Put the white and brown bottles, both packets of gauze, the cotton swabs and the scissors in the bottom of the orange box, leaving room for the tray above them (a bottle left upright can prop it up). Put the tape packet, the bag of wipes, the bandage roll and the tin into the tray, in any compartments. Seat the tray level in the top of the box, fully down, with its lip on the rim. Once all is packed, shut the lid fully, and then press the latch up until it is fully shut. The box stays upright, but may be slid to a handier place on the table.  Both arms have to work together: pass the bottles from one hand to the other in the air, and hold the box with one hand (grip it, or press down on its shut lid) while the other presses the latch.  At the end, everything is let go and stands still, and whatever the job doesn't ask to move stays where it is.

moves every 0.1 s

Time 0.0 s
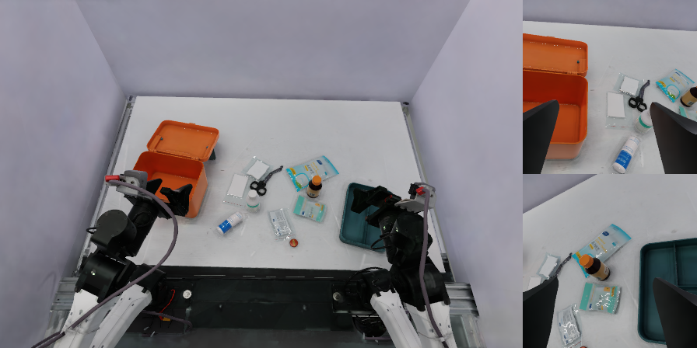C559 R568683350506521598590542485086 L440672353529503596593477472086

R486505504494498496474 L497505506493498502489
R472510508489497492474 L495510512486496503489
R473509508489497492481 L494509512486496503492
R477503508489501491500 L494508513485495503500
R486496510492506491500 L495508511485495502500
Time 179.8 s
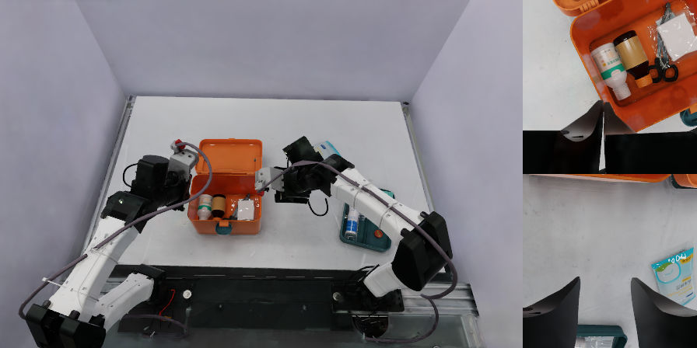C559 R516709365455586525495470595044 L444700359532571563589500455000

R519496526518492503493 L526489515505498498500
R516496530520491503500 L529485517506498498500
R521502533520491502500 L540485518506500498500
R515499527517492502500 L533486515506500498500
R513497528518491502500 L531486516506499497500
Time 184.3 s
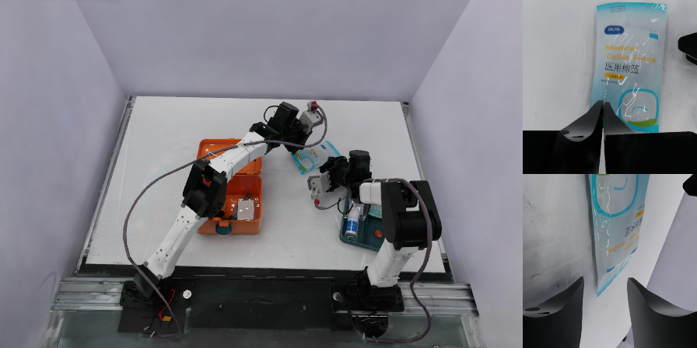C559 R555736407453558566475419553036 L535728421569561538549499413000

L502500508503505498500
L500503507502504499500
L499504506501503499500
L499503506501503499500
L499502506501503499500
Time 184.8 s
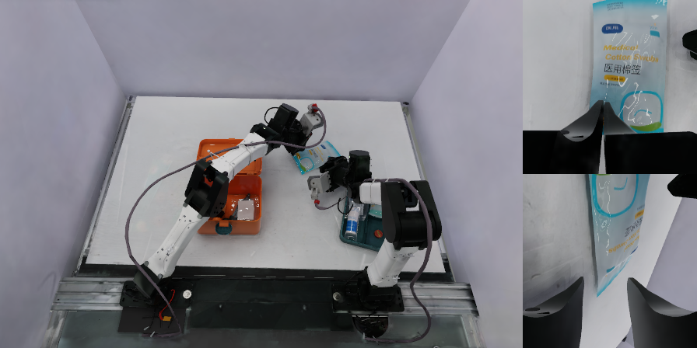C559 R555736407453558566475419553036 L535731421571561536546499411000

L499502505501503500500
L498501505
L498499504
L498498504
L498496505
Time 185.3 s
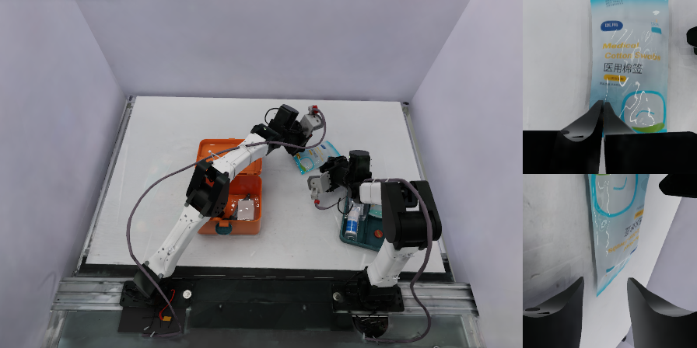C559 R555736407453558567475419553036 L535733422570562535545499410000

L498495505
L498495505
L498495505
L498496504
L498498503
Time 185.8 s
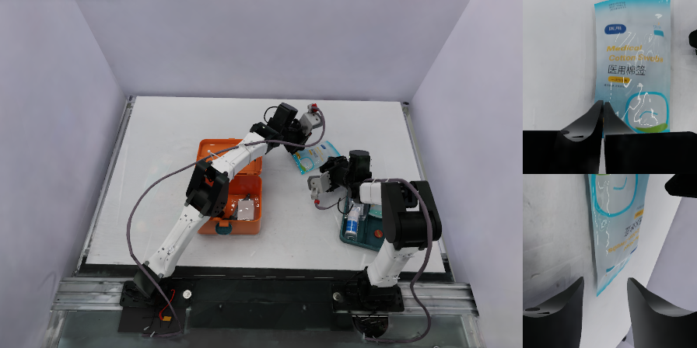C559 R555736406453558566475419553036 L535732423571561535544500410000

hold
hold
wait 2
R498503501 L499505496
R495506501 L496509492
R495507502 L496514493
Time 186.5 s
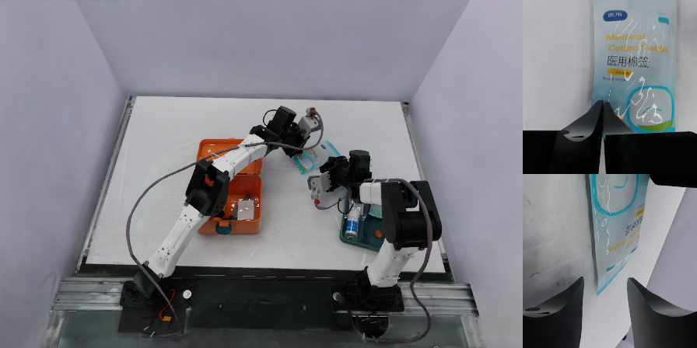C559 R555736407453558567475419553036 L533738421570563533544498410000

R493509502 L499502496
R492511502 L502491500504500497500
R492513501 L501494500503500498500
R493513500 L500495499
R494512500 L500497498
